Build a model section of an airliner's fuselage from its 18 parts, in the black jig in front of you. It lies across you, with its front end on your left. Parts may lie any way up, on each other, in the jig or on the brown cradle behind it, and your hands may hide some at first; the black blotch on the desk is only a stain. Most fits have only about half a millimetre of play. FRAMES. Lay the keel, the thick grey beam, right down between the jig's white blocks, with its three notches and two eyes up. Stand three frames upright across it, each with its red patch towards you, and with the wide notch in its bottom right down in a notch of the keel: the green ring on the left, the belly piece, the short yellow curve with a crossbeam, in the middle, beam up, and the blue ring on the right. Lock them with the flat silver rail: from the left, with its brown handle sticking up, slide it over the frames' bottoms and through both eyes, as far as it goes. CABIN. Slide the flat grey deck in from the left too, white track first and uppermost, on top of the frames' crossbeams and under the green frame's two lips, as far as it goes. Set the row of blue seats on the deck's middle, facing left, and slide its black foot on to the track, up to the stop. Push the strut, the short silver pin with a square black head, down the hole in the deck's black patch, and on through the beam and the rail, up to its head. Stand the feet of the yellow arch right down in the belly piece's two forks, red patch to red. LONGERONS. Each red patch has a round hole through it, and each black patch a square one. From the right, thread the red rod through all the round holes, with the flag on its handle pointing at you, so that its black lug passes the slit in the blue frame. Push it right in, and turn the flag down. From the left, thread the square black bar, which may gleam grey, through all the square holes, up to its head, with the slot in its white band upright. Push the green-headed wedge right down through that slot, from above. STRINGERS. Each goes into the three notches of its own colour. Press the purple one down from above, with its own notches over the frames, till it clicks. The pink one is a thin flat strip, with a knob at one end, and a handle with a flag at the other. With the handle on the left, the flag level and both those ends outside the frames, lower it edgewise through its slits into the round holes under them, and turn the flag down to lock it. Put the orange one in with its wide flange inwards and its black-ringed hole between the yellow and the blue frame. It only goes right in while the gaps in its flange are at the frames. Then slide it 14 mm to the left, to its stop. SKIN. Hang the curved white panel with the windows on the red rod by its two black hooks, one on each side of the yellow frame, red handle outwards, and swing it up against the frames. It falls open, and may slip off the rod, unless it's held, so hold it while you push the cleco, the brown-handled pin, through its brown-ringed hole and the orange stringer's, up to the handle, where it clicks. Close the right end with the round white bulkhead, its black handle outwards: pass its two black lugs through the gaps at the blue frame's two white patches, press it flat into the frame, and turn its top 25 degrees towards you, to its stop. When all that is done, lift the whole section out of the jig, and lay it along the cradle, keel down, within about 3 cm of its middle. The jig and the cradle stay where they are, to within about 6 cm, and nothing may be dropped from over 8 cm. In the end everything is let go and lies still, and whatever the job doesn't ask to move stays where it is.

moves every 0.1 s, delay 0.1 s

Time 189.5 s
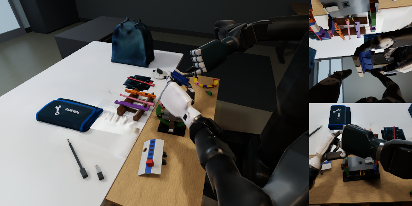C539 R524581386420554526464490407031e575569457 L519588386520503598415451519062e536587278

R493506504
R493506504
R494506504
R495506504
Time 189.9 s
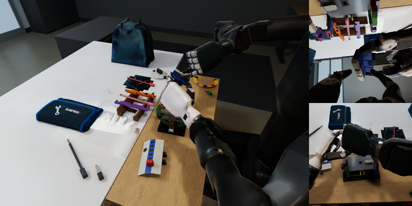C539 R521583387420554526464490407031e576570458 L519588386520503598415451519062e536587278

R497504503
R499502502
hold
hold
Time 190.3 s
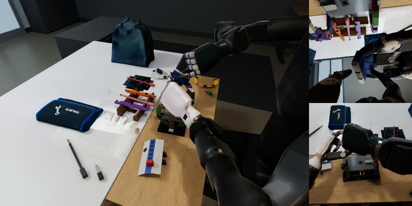C539 R520584387420554526463490407031e576571458 L519588386520503598415451519062e536587278

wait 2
R500501501500499500471
R500501500500499500471
R500501501500500500494
R500501500500500500494
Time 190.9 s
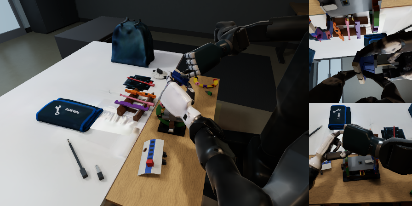C539 R520584387420554525464491407010e576571458 L519588386520504598415451519062e536587278

R500500500500500500494
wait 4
L500500499500500500525
L500500499500500500525
L500500500500500500519
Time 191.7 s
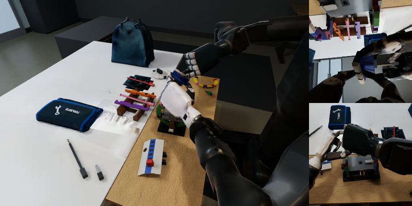C539 R520584387420554525464491407010e576571458 L519588386520504598415451519075e536587278

L499500500500500500505
hold
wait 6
L498500488
L495499475
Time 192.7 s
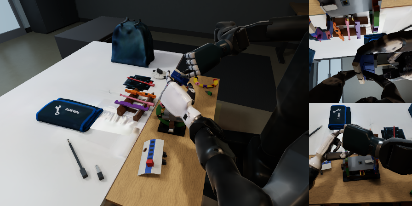C539 R520584387420554525464491407010e576571458 L519587386521503598415451520077e537586276

L493503464497497501500
L493506459495494502500e523496463
L496505468496495501500e522502470
L498510467495491501500
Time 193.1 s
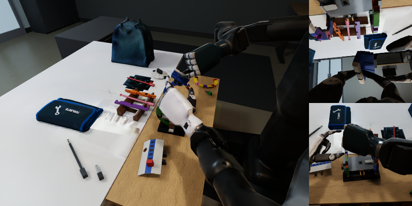C539 R520584387420554525464491407010e576571458 L517587374518506598416449518078e541584268

L501514464492488502500
L502512467493490502500
L503512467492490502500e524496474
L502512464492488503500e527497473
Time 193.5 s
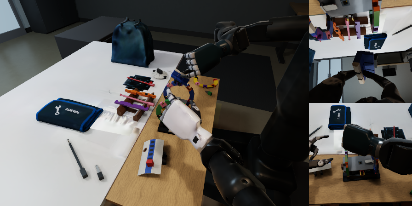C539 R520584387420554525464491407010e576571458 L517591362504516599416447512078e549582257

L503512467493489501500
R500505502501501497494 L502514466492489501500
R500509504502501493494 L503512464492488503500
R499509504502501493494e497489501 L502510468493490502500e527498480
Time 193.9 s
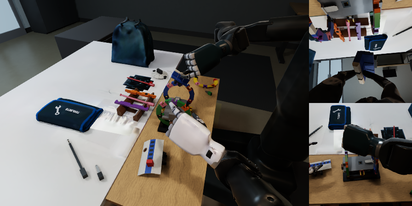C539 R521587388423558526464493407010e576570458 L518594349488525596417444504078e558580250

R497509506503502492494 L503512468492490502500e530500481
R497512508504503490494 L504514464492488502500
R497509508504503492494 L504515468493489501500
R497512508505503490494 L504514467492489501500
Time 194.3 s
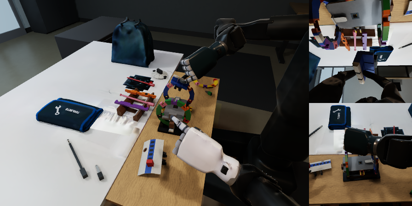C539 R521591390431566531461502408010e575567458 L518599337474533591419441498078e567579243

R498515508505503487494 L504512465492488502500e529497485
R497512507504503490494 L504511469493490502500e530500486
R496512507504503490494 L505515467493489501500
R498516507505503487494e493484494 L505517464491488501500
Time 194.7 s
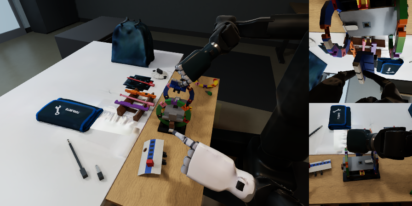C539 R520597394443573537458513410010e574564457 L518600327461538584423437493078e574577239

R497513507504502490494e494482495 L504513469492490501500
R496508505504502493494 L504509473493492501500e526501492
R497507504503502493494 L504508476494492502500e529505493
R498507503503501494494 L504511475495491501500
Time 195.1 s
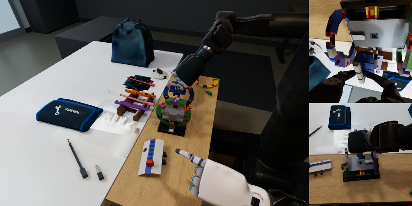C539 R520602397456579542458523412010e572560456 L519603316450544574426433490078e581575236

R498506502503501495494 L505512480496493499500
R499503501501501497494e497487497 L502506488498496500500
R499504500e498488498 L501504490498497501500e520509498
R498503501501500500494 L500503490498497501500e523511498
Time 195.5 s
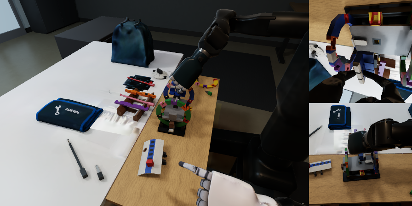C539 R520605397461581544460528413010e571558454 L520606310445547569427432488078e587576235

R499504501 L502506488499495500500
R499504500501501499494 L503507489498496500500
R499504500 L502505490498496500500
R499505501500501498494 L500503490498496501500e520510500
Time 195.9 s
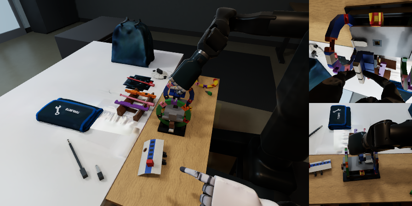C539 R520607398462580546459530414010e571557454 L521607307442548566428432486078e593579234

R500505500 L500502492498497501500e523513501
R500503499 L501504493
R500502498e499495499 L502504496
R500501498e499495499 L501502498
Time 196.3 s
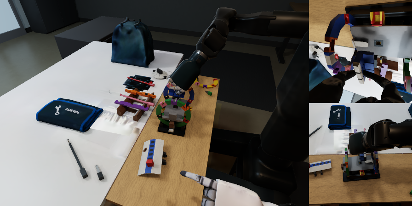C539 R520608398464581546459531414010e571557453 L521608305439548563430430485078e598582235

hold
R499498499
hold
hold
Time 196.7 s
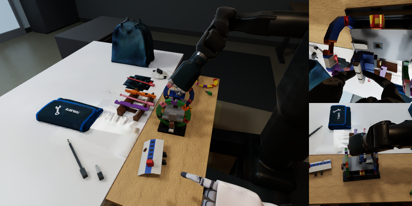C539 R520608398464581546459531414010e570556453 L521608304439548563430430485078e598582235

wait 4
R500503500
R500506501499499501494
R501508501
R502510501498499500494
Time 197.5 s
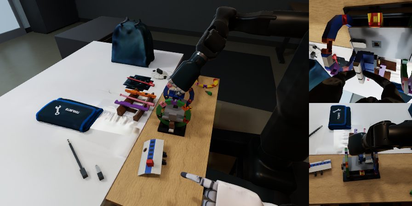C539 R519608398462581545459530414010e571556453 L521608304439548563430430485078e598582235

R502511500
R502509500499499500494
R502509501499498501494
R501510500
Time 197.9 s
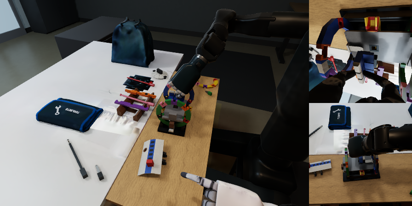C539 R519611397461581543461528412010e571559454 L521608304439548563430430485078e598582235

R502510502499499500494
R502507502
R501504502
R501502501
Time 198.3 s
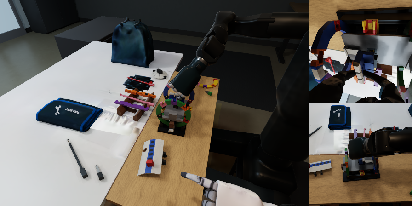C539 R520613397460582541462526411010e572560455 L521608304439548563430430485078e598582235

R501502501
hold
hold
hold
hold
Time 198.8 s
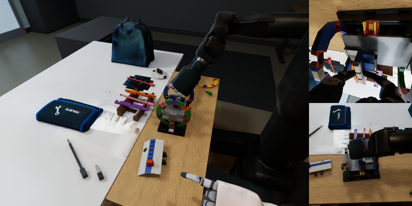C539 R520614397460582542462526411010e572561455 L521608304439548563430430485078e598582235

hold
R500501500
R499502499
R499504499
R500504499
R500505500
R500505500
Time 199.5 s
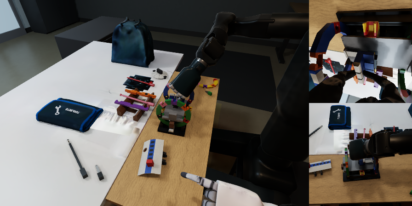C539 R520615397460582542462526411010e572562455 L521608304439548563430430485078e598582235

R500505500
R499504500
R499504500
R499504500
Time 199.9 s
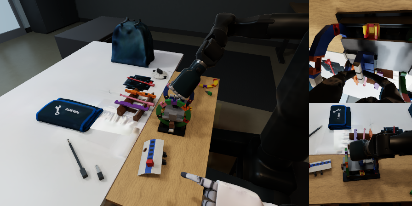C539 R520616398460581542462526411010e572563455 L521608304439548563430430485078e598582235

R500504500
R499504499
R499504499
R499504499
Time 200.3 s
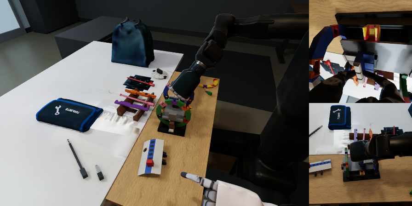C539 R520618398460581542462526411010e573563455 L521608304439548563430430485078e598582235

R500505499
R500500500
hold
hold
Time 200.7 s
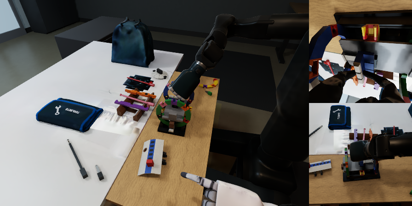C539 R519618398459581541462526411010e573564455 L521608304439548563430430485078e598582235

hold
R499499499500500500495
R499498497
R500499500
R502501501
R502501503
R501501503
R501500503
R501500504
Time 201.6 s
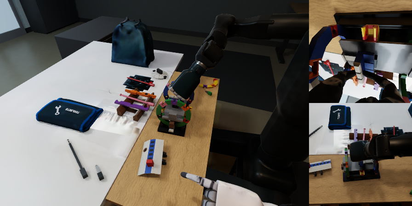C539 R520618398459581541462526411010e573564455 L521608304439548563430430485078e598582235

R501501504
R501501503
R501500502
hold
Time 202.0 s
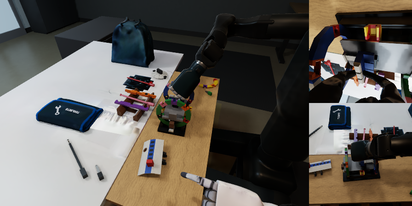C539 R520618399459581541461526411010e573563456 L521608304439548563430430485078e598582235

hold
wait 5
R501501500500499500525
R501501499500499500525
R500501500500500500516
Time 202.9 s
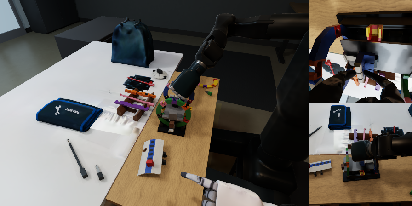C539 R520618399459582541462526411024e573563457 L521608304439548563430430485078e598582235

hold
hold
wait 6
R505489494
R509479489
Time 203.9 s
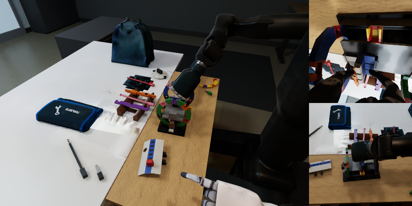C539 R521618399460582541462526411026e573563456 L521608304439548563430430485078e598582235

R510464485500502499540
R507453485500505498540
R500450488501509495534
R495451490501512493518
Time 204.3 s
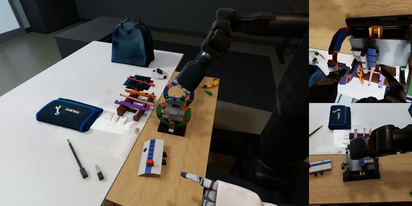C539 R526605396470584545457530415070e571554453 L521608304439548563430430485078e598582235

R490455493501514492509
R491460493501514492500e491452474
R492467493502514491500e493453472
R490469496504514492500
